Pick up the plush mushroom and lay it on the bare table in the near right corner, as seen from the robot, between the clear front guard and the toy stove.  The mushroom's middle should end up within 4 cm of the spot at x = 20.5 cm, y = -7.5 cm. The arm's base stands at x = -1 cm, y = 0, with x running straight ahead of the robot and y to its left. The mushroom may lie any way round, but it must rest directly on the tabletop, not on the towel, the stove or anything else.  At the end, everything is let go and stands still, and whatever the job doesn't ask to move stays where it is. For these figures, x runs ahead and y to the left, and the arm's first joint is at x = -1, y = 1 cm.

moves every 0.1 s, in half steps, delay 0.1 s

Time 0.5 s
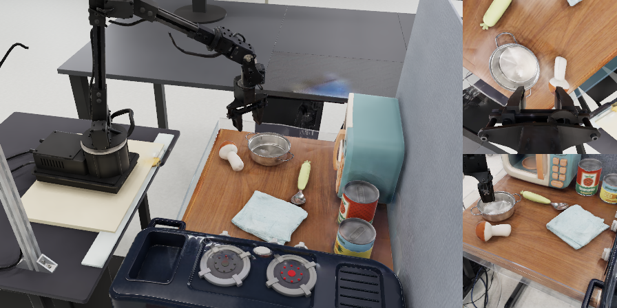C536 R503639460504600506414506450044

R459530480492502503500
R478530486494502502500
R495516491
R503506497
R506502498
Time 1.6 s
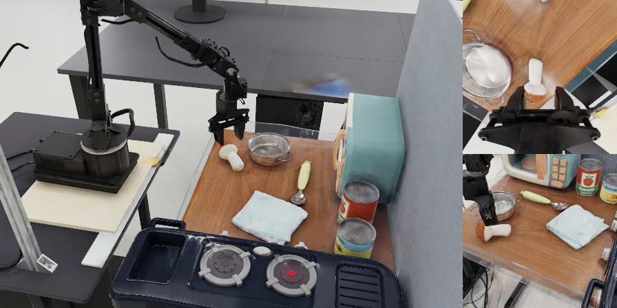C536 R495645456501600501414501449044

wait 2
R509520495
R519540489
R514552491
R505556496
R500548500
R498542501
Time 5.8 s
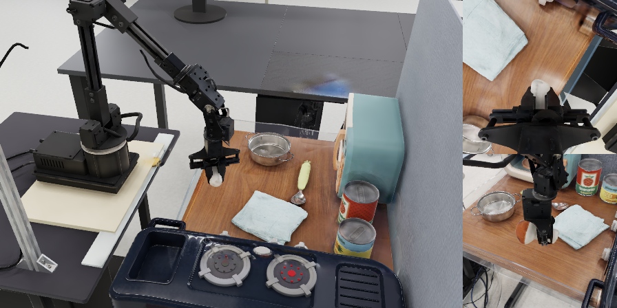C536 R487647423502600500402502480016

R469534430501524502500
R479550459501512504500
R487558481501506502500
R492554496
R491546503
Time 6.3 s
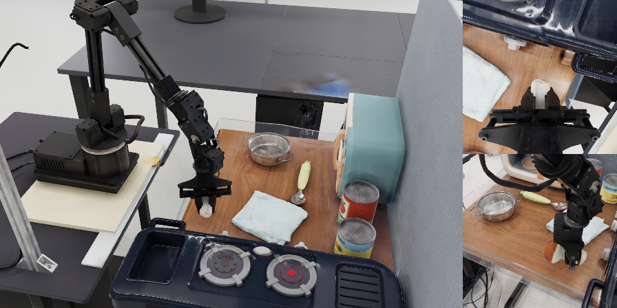C536 R483655411503600498400503492016

R493534505
R492526503
R492518503
R492510503
R494506502
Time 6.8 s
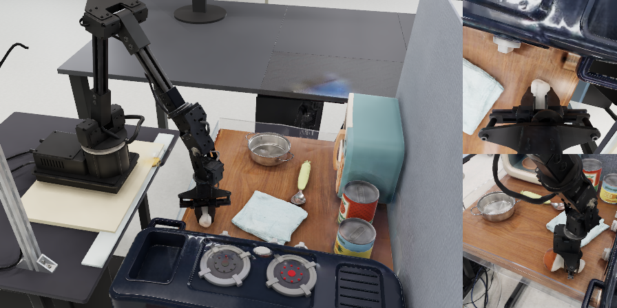C536 R483660411503600499400502492017

R494508502
R494508502
R494508502
R494506502
R498502501
R500502500
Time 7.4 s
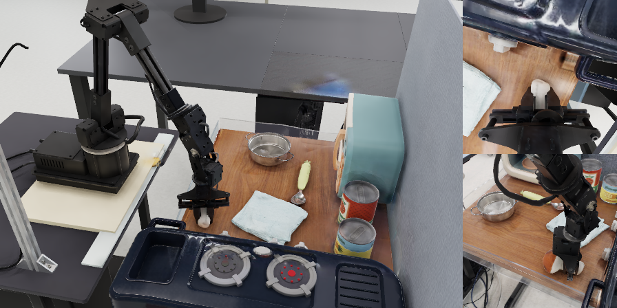C536 R482661411502600499400502492017

hold
R500500500500500500518
R500500500500500500518
R500500500500498500511
hold
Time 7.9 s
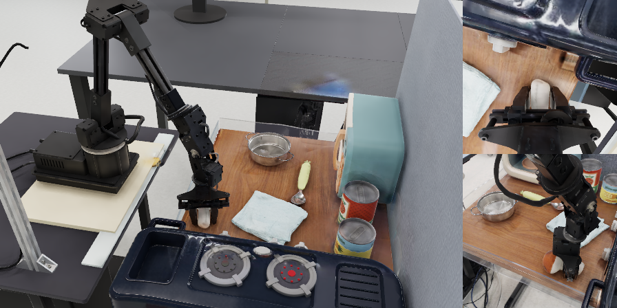C536 R482661411502600499400502491033

hold
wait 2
R500482500
R500464500
R501436497500500500509
R503416497499500498509
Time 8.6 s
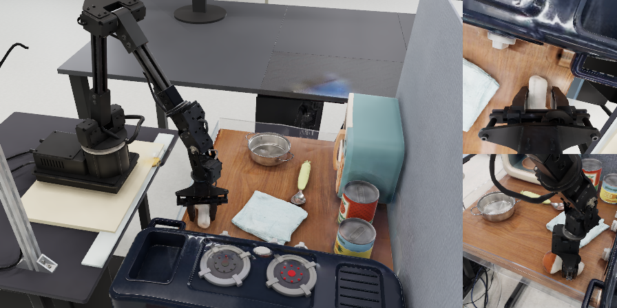C536 R481658412499600501400499491036

R509408495496502495518
R509408495495502493514
R507442495496500495507
R505478496
R504494499
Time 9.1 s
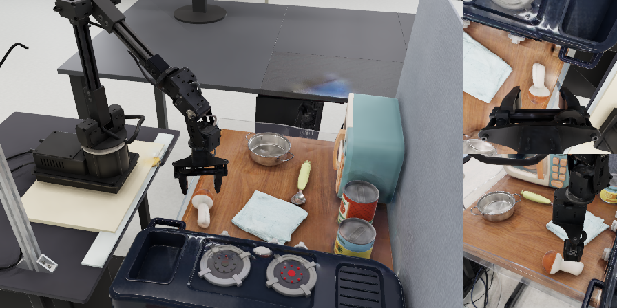C536 R481641412501600501400501491055

R504494499
R504494499
R502494499
R502496499
hold
hold
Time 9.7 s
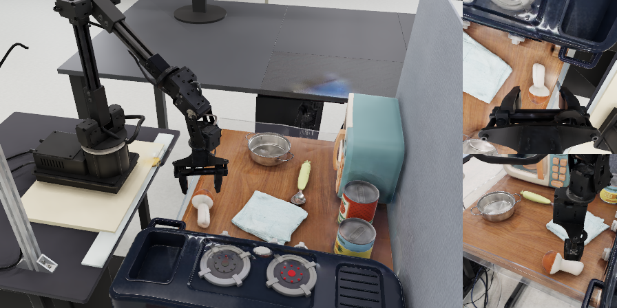C536 R481641412501600501400501491055

hold
hold
hold
hold
hold
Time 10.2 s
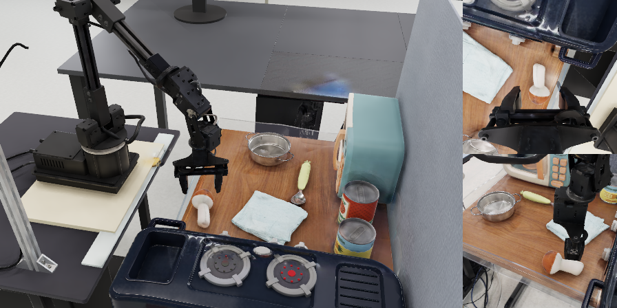C536 R482641411501600501400501491055

hold
hold
hold
hold
hold
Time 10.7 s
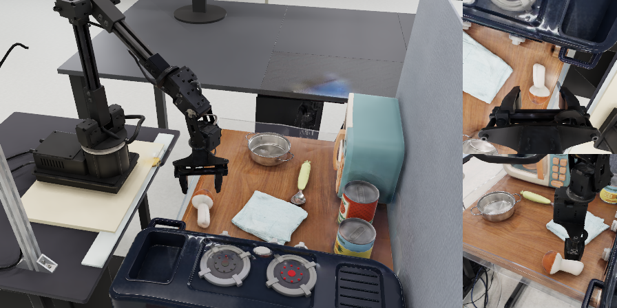C536 R482641411501600500400501491055

done
